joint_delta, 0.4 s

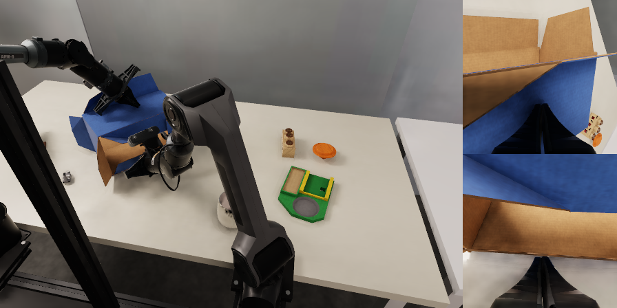R joints 51 119 -49 -3 -31 4, 306 75 31, 53 65 -55, 78 -63 0, 0. L joints -9 99 -72 -23 38 -51, 406 129 158, 45 -37 -81, 61 -53 58, 0. Camera -316 -294 630, 75 15 -64, 20 -98 1

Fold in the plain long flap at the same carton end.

R499493460501534496500 L499508504502509501500
